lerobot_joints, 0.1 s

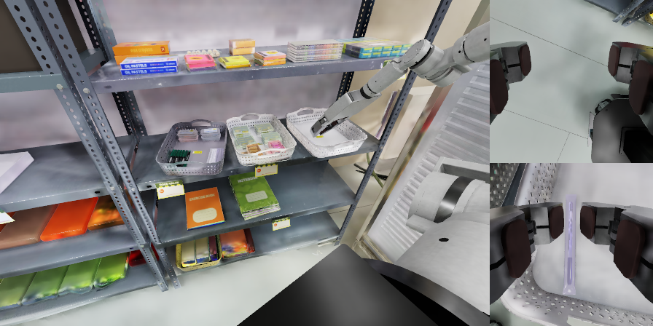R joints 73 42 60 85 -3 27 -47, 576 -753 67, 58 -5 -81, -12 -99 -3, 30. L joints 30 52 98 107 -58 -138 150, 450 435 -68, 28 -2 -96, 1 -100 3, 102. Torso joints 169. Base. Head -33 38. Camera 46 -33 545, 67 -42 -61, -54 -84 -1
{"right_j1.pos": 73.2, "right_j2.pos": 42.2, "right_j3.pos": 60.3, "right_j4.pos": 85.3, "right_j5.pos": -3.5, "right_j6.pos": 26.8, "right_j7.pos": -46.6, "right_grip.pos": 29, "left_j1.pos": 30.4, "left_j2.pos": 51.7, "left_j3.pos": 98.0, "left_j4.pos": 106.9, "left_j5.pos": -58.0, "left_j6.pos": -138.3, "left_j7.pos": 149.9, "left_grip.pos": 100, "t1.pos": 169.2, "forward.pos": 0.0, "left.pos": 0.0, "turn_left.pos": 0.0, "pan.pos": -33.0, "tilt.pos": 38.1}

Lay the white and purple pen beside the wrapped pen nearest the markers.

{"right_j1.pos": 71.9, "right_j2.pos": 42.9, "right_j3.pos": 60.5, "right_j4.pos": 85.7, "right_j5.pos": -3.1, "right_j6.pos": 25.8, "right_j7.pos": -45.7, "right_grip.pos": 38, "left_j1.pos": 30.4, "left_j2.pos": 51.7, "left_j3.pos": 98.0, "left_j4.pos": 106.9, "left_j5.pos": -58.0, "left_j6.pos": -138.3, "left_j7.pos": 149.9, "left_grip.pos": 100, "t1.pos": 169.2, "forward.pos": 0.0, "left.pos": 0.0, "turn_left.pos": 0.0, "pan.pos": -33.0, "tilt.pos": 38.1}
